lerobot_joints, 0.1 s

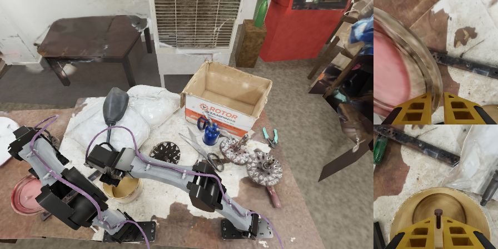R joints 70 131 123 -52 0 0, 188 301 153, 17 48 -86, 94 -34 -1, 3. L joints 49 94 83 -71 -15 -6, 176 501 176, -12 27 -96, 81 -52 -25, 8. Camera -83 20 899, 56 -2 -83, -2 -100 1
{"right_j1.pos": 70.4, "right_j2.pos": 130.7, "right_j3.pos": 122.6, "right_j4.pos": -51.5, "right_j5.pos": -0.1, "right_j6.pos": 0.3, "right_grip.pos": 4, "left_j1.pos": 49.2, "left_j2.pos": 93.8, "left_j3.pos": 82.6, "left_j4.pos": -71.2, "left_j5.pos": -15.4, "left_j6.pos": -5.7, "left_grip.pos": 9}

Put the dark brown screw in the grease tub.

{"right_j1.pos": 70.4, "right_j2.pos": 134.8, "right_j3.pos": 121.6, "right_j4.pos": -50.8, "right_j5.pos": 0.1, "right_j6.pos": 0.1, "right_grip.pos": 0, "left_j1.pos": 49.2, "left_j2.pos": 93.8, "left_j3.pos": 82.6, "left_j4.pos": -71.2, "left_j5.pos": -15.4, "left_j6.pos": -5.7, "left_grip.pos": 0}
